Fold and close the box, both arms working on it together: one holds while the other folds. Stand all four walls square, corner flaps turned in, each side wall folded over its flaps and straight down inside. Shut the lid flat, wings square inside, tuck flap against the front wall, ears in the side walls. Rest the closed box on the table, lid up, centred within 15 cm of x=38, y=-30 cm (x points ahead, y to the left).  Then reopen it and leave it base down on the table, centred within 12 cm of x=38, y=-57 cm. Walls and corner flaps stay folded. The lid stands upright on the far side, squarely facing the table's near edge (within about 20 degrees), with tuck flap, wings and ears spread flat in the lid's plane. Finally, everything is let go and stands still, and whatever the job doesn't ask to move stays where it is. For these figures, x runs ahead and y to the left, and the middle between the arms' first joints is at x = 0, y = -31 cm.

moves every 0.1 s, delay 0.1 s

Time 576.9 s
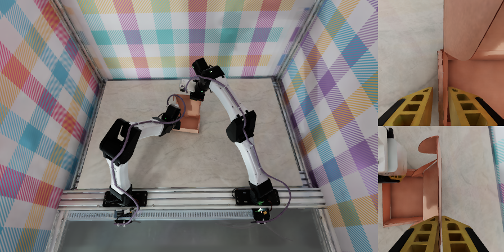C559 R502699413462589524513479597001 L476732398507578563599502486017

L502499504
L502498503
L502499503
L502499503
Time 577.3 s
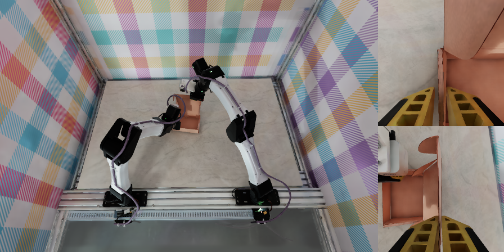C559 R502699413462589524513479597001 L476732398507577563599502486014

L502500502
hold
L499503499
L499503498
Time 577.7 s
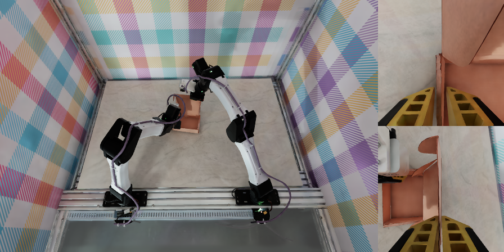C559 R502699413462589524513479597001 L477731399508576565599501486014

L498504497
L498504497
L498504497
L498504497
L498503497
L499502498
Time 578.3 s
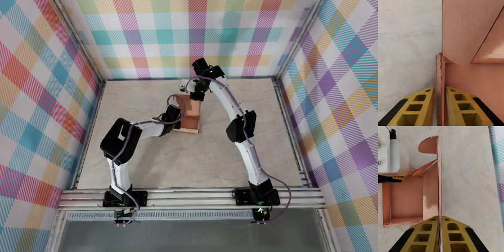C559 R502699413462589524513479597001 L477732399508576565599501486014

hold
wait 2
L500500500500500500494
L500500500500500500494
L500500501500500500489
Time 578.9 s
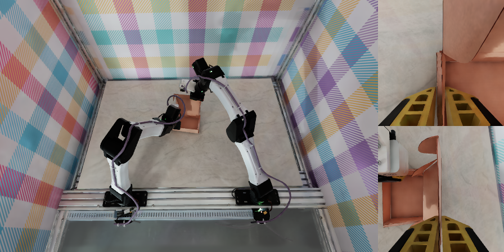C559 R502699413462589524513479597001 L477732399508576564599501486007

L500501501500500500493
L500500501500500500495
L500501501500500500495
L500500501500500500495
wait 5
L500500501500500500514
L500500501500500500507
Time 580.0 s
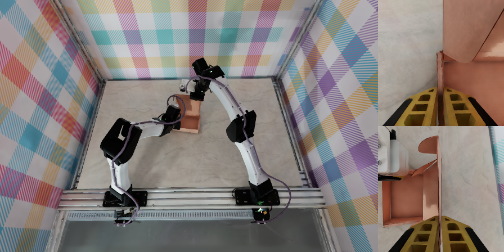C559 R502699413462589524513479597001 L477732399508576564599501486007

hold
L501497501
L502495501
L502495501
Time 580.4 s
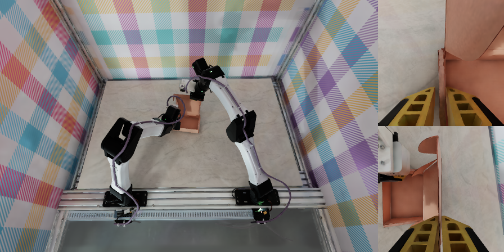C559 R502699413462589524513479597001 L476734399507577564599501487013

L502495501
L502495501501500499512
L502495501501500499512
L502495501501500499506
L502495501
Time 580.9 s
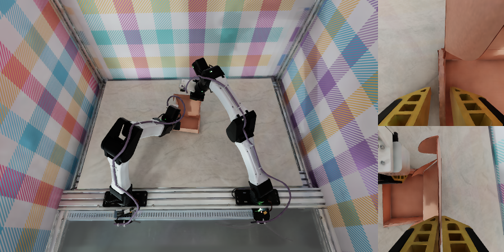C559 R502699413462589524513479597001 L476734399508577564599501487024

L502496501
L502496501
L502496501
L502496501
L502496501
L502496501
L502496501
L501496501
L501496501
L501496501
L501496501
L500497501
L500498501
hold
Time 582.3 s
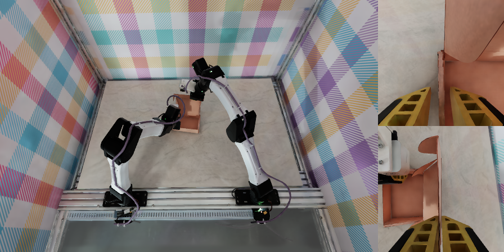C559 R502699413462589524513479597001 L476733399508576564599501487024

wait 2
L500496499
L500491498
L500487497
L499486496
L497488491500500501500
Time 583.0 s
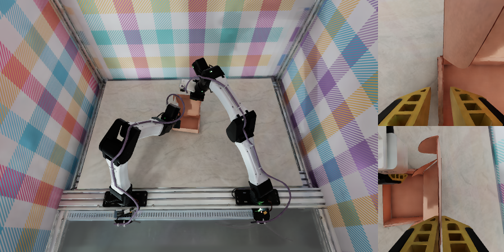C559 R502699413462589524513479597001 L477729400509575566599500487024

L497491487501500502500
L496492483503500502500
L495496479503500503500
L495500486509499503500
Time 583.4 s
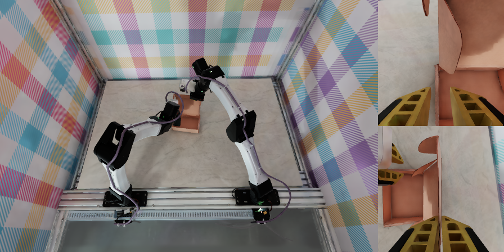C559 R502699413462589524513479597001 L478721399512571570599498485024

L498499496516498502500
L500497504521497501500
L502492508525497500500
L503487511527497499500
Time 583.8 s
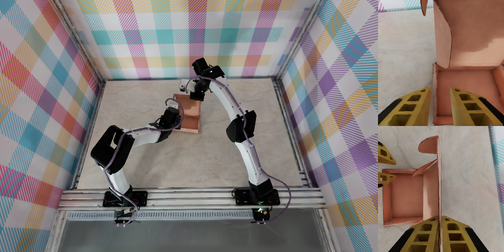C559 R502699413462589524513479597001 L479718397513558580599498485024

L503487512528497499500
L501497512520497501500
L498509510512497503500
L496515508506498504500
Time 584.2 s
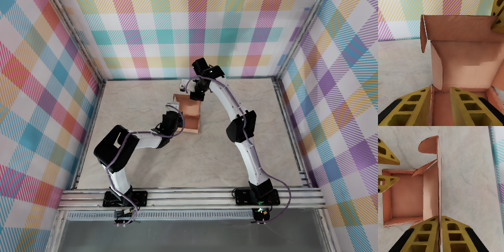C559 R502699413462589524513479597001 L482712402515537592599497485024

L495518507503498504500
L495521507501498504500
L495522507501498504500
L495521507500498504500
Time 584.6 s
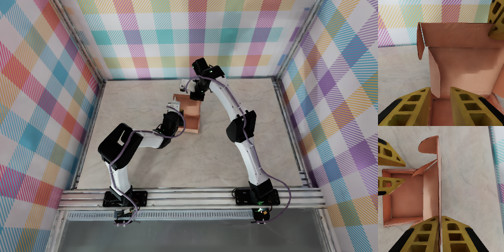C559 R502699413462589524513479597001 L483712403515533593599498484024

L494518506500498504500
L493515505500498504500
L493514505499498504500
L493515504499498504500
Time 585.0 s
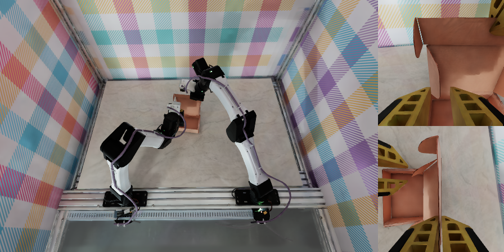C559 R502699413462589524513479597001 L483713404516532593599498484024

L493516504499498504500
L494515502498498503500
L496509501499498502500
L497503500
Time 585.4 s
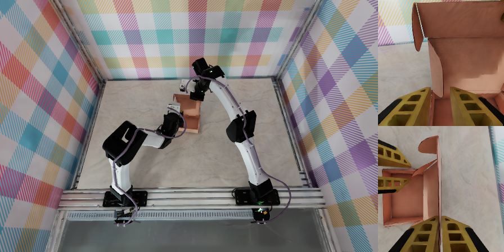C559 R502699413462589524513479597001 L482717405514534593599501485024

L498501500
hold
L499502500
hold
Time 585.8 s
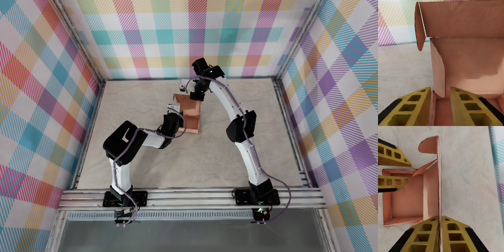C559 R502699413462589524513479597001 L482716405513533593599501486024

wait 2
L500502502
L500503505
L501503507
L502501509
L501498508
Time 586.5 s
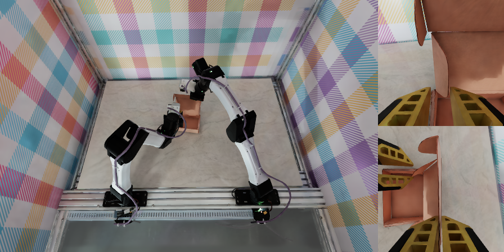C559 R502699413462589524513479597001 L481718406511534593599502487024

L499497505
L497496503
L498497502
L498497501
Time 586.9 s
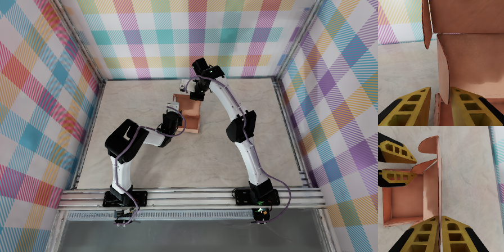C559 R502699413462589524513479597001 L479718408510534594599502489024

L498497499500503499500
L499498498500503499500
L500498497500504499500
L500498496500504499500
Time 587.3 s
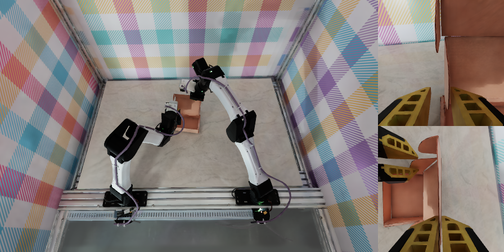C559 R502699413462589524513479597001 L477718409509533594599502490024

L500499495499504499500
L499500495499503499500
L499500494499503500500
L499500493499503500500
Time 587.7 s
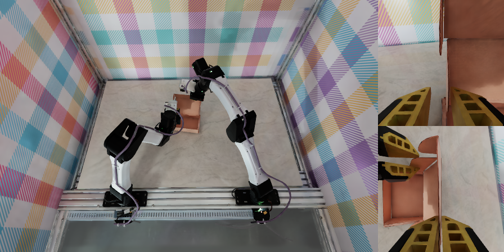C559 R502699413462589524513479597001 L477718409509533594599502490024

L500499493499504500500
L501499494499504499500
L501497494500503499500
L502497494500503499500
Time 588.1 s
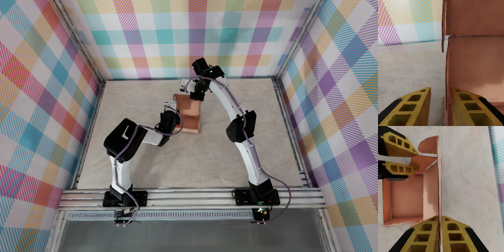C559 R502699413462589524513479597001 L476718409509534594599503489024

L502497494500503499500
L502496495500503499500
L502493497
L502491499
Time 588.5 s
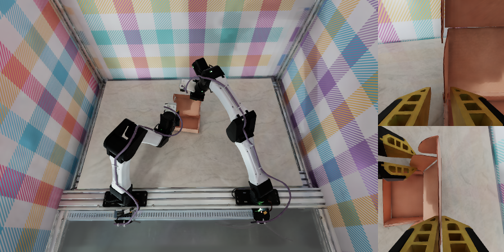C559 R502699413462589524513479597001 L476720408511535593599502487024

L501493500
L500497500
hold
hold
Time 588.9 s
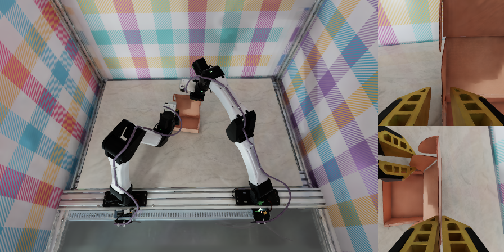C559 R502699413462589524513479597001 L477717408512534593599501486024

hold
L501501500
L502501500
L503501500
L505501499
L506501499
L507501499
L507501500
L508501500
L508501500
L507501500
L507501500
L507501500
L505501501
L503501502
